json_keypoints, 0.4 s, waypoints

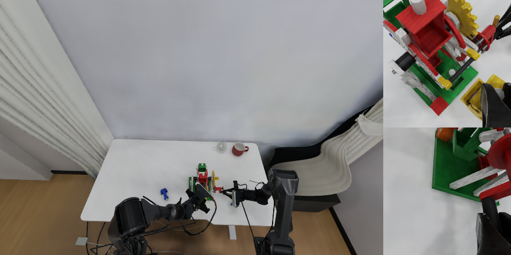R 296 -164 86, 30 77 -56, 86 3 50, 12. L 230 -16 206, 52 -46 -72, -69 -72 -4, 11. Camera -63 62 1103, 66 -1 -75, 1 -100 2
{"right": {"points": [260.0, -257.0, 153.0, 282.5, -164.8, 77.8, 310.3, -164.0, 94.0]}, "left": {"points": [167.0, 38.5, 292.4, 219.2, -27.3, 205.4, 240.2, -5.2, 206.6]}}

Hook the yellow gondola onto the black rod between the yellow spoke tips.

{"right": {"points": [259.9, -257.0, 153.0, 287.7, -164.7, 80.9, 304.9, -164.1, 90.9]}, "left": {"points": [184.3, 35.9, 292.9, 238.8, -27.2, 206.0, 252.7, -12.9, 206.6]}}
